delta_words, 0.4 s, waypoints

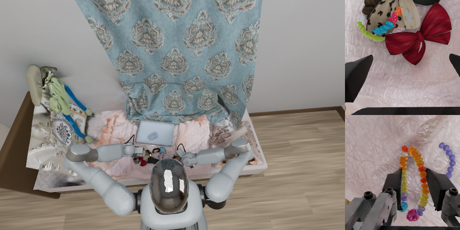R 30 1441 445, -22 94 26, 75 -1 66, 30. L -298 1421 472, 8 99 14, 2 13 -99, 95. Camera 1493, -1 85 53, 100 1 0

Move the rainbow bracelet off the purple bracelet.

R left 1 up 1 tipaway 0 close 11 L right 0 tipaway 0 open 1
